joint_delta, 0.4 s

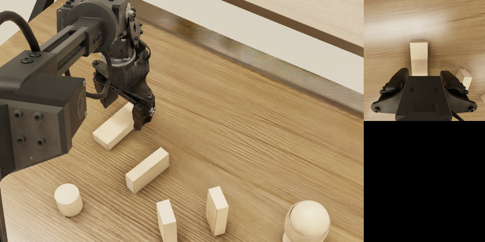R joints 23 23 3 1 63 30, 339 140 44, 0 0 -100, -15 -99 0, 50. Camera 3 -154 576, 53 32 -79, 53 -85 0

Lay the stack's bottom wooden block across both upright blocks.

R504508490502508497501
